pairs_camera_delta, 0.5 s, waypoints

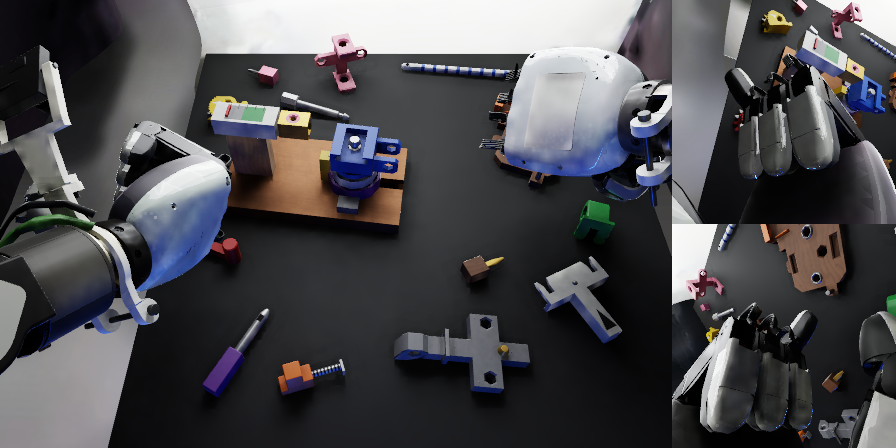R 215 -54 508, 10 53 84, 82 43 -37, 37, tips 40 103 68, 43 40 74, 23 74 4, 38 72 -9, 49 71 -26. L -195 -41 469, -63 -3 78, 77 -20 61, 48, tips 33 -109 76, 34 -35 78, 17 -76 7, 31 -76 -4, 42 -80 -24. Camera 463, -3 -56 -83

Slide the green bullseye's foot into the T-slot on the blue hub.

R: position x=+29 y=+18 z=-27 rotation rx=+5.0 ry=-8.0 rz=-12.2 grip=-4 thumb thumb_x=+0 thumb_y=+0 thumb_z=+0 index index_x=+0 index_y=+0 index_z=+0 | L: position x=+0 y=+0 z=+0 grip=+6 thumb thumb_x=+0 thumb_y=+0 thumb_z=+0 index index_x=+0 index_y=-1 index_z=+0
